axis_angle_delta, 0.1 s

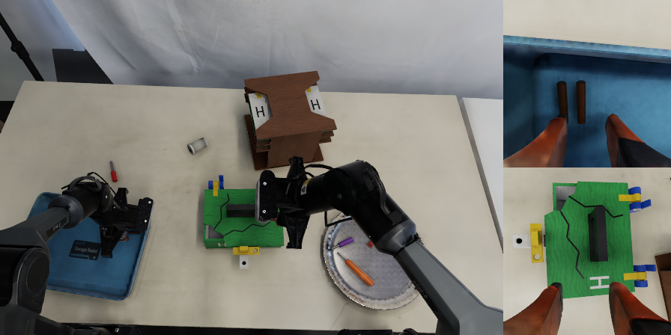R 253 -66 240, 17 40 -90, 98 -2 18, 35. L 258 292 30, -1 0 -100, -100 2 1, 25. Camera 7 -12 878, 46 -1 -89, 3 -100 2

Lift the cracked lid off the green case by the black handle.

right position: 2.0 2.4 -1.5; rotation: 0.14 0.87 0.46 2.1; gripper: 3.6
left position: 0.0 0.0 0.0; rotation: -0.52 0.61 0.60 0.1; gripper: 2.6
